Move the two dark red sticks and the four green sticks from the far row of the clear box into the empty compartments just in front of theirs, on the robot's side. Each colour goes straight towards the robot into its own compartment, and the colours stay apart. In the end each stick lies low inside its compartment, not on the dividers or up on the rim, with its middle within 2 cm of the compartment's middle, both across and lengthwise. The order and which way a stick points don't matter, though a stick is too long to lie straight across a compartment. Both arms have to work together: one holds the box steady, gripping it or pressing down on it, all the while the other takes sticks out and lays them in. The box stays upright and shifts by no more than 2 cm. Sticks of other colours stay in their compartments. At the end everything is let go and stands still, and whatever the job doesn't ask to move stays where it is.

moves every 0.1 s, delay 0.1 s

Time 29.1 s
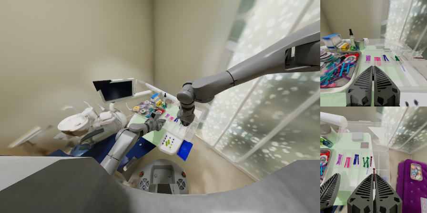C536 R546625364518594529584500446005e603509316 L510637390551547572581500442002e428594254 E500536

R495521487
R497522494
R500522497
R502517500
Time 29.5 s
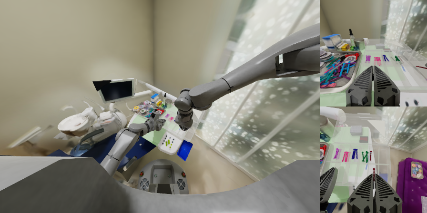C536 R544631360518594528584500446005e601512318 L510637390551547572581500442002e428594254 E500536

R502513500
R502508500
R502506500
R502504501501500499514
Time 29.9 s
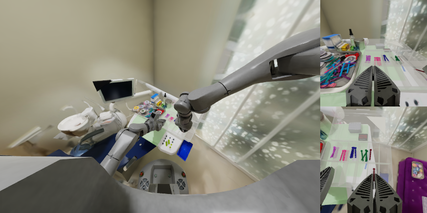C536 R544635359518594528584500446005e600514318 L510637390551547572581500442002e428594254 E500536

R502503501501500499508
R502503501
R502503500
R501502500
